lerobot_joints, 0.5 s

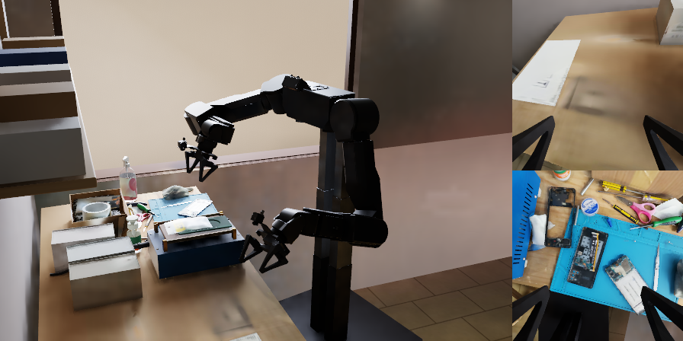R joints -62 45 84 -131 -44 -84 88, 488 -200 185, 42 -1 -91, -1 -100 0, 99. L joints 5 -18 7 105 9 -4 -52, 583 337 113, 85 11 -51, 3 -99 -17, 99. Torso joints 53. Base. Camera 1261 1428 853, -50 -79 -34, -85 53 0
{"right_j1.pos": -62.0, "right_j2.pos": 45.4, "right_j3.pos": 83.6, "right_j4.pos": -130.8, "right_j5.pos": -43.9, "right_j6.pos": -84.0, "right_j7.pos": 87.8, "right_grip.pos": 99, "left_j1.pos": 5.1, "left_j2.pos": -17.9, "left_j3.pos": 7.2, "left_j4.pos": 105.1, "left_j5.pos": 9.5, "left_j6.pos": -3.9, "left_j7.pos": -52.5, "left_grip.pos": 99, "t1.pos": 53.5, "forward.pos": 0.0, "left.pos": 0.0, "turn_left.pos": 0.0}

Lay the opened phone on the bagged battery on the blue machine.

{"right_j1.pos": -62.0, "right_j2.pos": 45.4, "right_j3.pos": 83.6, "right_j4.pos": -130.8, "right_j5.pos": -43.9, "right_j6.pos": -84.0, "right_j7.pos": 87.8, "right_grip.pos": 99, "left_j1.pos": 5.0, "left_j2.pos": -17.9, "left_j3.pos": 7.1, "left_j4.pos": 105.1, "left_j5.pos": 9.5, "left_j6.pos": -3.9, "left_j7.pos": -52.4, "left_grip.pos": 99, "t1.pos": 53.5, "forward.pos": 13.9, "left.pos": -2.1, "turn_left.pos": 0.4}
